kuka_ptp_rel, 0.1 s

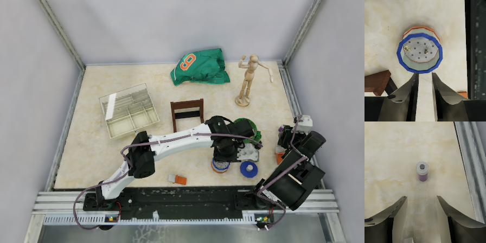R joints -46 73 17 26 -34 -18, 273 -458 56, 89 -11 -44, -13 -99 -2, 39. L joints -72 132 125 -67 8 28, 144 -160 104, -6 -32 -95, -98 20 0, 17. Camera -165 -23 952, 50 2 -87, 0 -100 -3

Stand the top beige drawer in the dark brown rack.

R: GRIP(40.1)
L: PTP_REL {A1 1.55, A2 -2.32, A3 -2.68, A4 -1.64, A5 -2.25, A6 -0.09}
L: GRIP(16.7)
